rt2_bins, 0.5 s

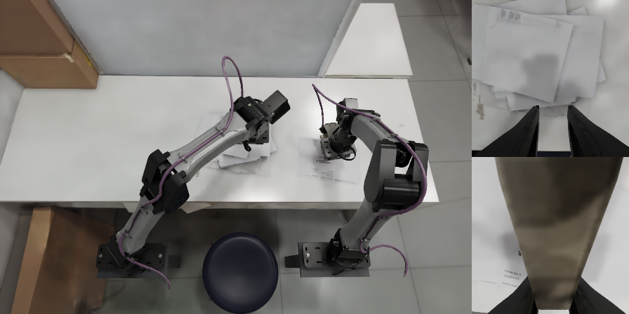R 322 -333 37, -6 1 -100, 17 -99 -2, 23. L 350 -45 151, 30 1 -96, -1 -100 -2, 26. Camera -28 8 952, 36 -2 -93, -1 -100 1

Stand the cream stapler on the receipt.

0 129 128 119 129 127 128 221 128 128 128 128 128 128 181
